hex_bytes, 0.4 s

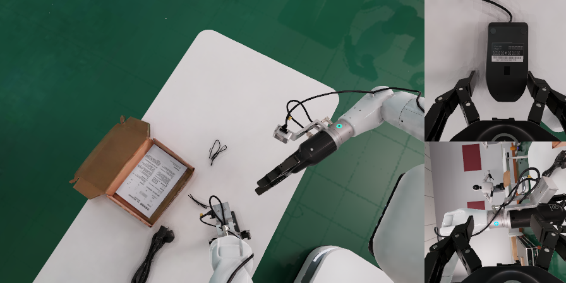R 119 912 149, -83 2 -56, 6 100 -5, 87. L 56 1176 39, 5 99 14, 97 -8 23, 77. Camera 1191, 0 96 29, 100 0 0

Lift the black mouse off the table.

80080080080080080025C80280A8017FC7F9814D4B
